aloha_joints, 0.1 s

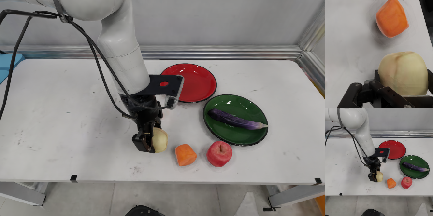R joints 44 55 169 -114 -54 -75 -1, 342 -27 73, -4 -26 -97, -97 -24 11, 68. Camera 151 -165 526, 53 32 -78, 51 -86 0
[0.771, 0.965, 2.944, -1.996, -0.936, -1.304, -0.011, 0.77]

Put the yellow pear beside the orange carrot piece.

[0.767, 0.950, 2.931, -2.076, -0.964, -1.257, 0.038, 0.31]
